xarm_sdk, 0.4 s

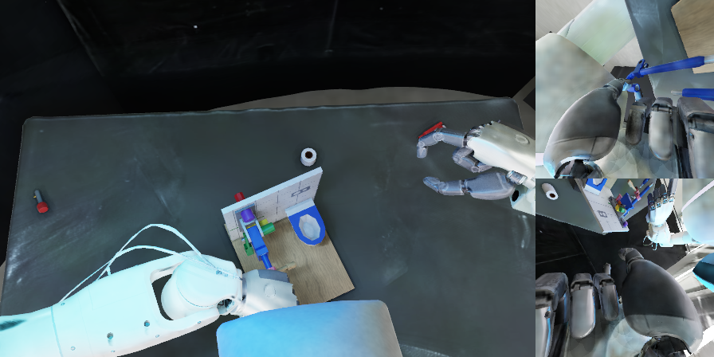R 424 -214 340, 3 78 -63, -97 -14 -21, 31, tips -43 -76 199, -39 -113 197, -20 -77 98, -1 -80 91, 17 -86 81. L 184 9 163, -45 -22 -87, 40 -91 3, 13, tips -41 87 192, -42 108 192, -20 75 101, 1 78 94, 18 84 83. Camera 176 51 1037, 33 -2 -94, -6 -100 0
right.set_servo_cartesian([424.2, -213.8, 340.2, -161.3, 48.4, -67.8])
right.set_gripper_position(278)
right.move_thumb(-43.0, -75.6, 198.8)
right.move_index(-39.0, -112.5, 197.4)
right.move_middle(-20.3, -77.1, 98.0)
right.move_ring(-0.7, -80.1, 91.2)
right.move_little(16.9, -86.3, 80.9)
left.set_servo_cartesian([184.3, 8.8, 162.9, 178.1, 30.0, 22.9])
left.set_gripper_position(112)
left.move_thumb(-41.4, 87.4, 191.7)
left.move_index(-41.6, 108.0, 192.4)
left.move_middle(-20.3, 75.3, 100.7)
left.move_ring(0.6, 77.6, 94.5)
left.move_little(18.3, 83.7, 82.6)

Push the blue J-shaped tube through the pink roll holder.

right.set_servo_cartesian([424.2, -213.8, 340.2, -161.5, 48.4, -68.0])
right.set_gripper_position(298)
right.move_thumb(-42.8, -75.9, 198.7)
right.move_index(-38.8, -112.0, 197.2)
right.move_middle(-20.3, -76.9, 98.2)
right.move_ring(-0.6, -80.0, 91.3)
left.set_servo_cartesian([200.7, 12.9, 162.3, 177.6, 30.1, 23.1])
left.set_gripper_position(0)
left.move_ring(0.5, 77.7, 94.3)
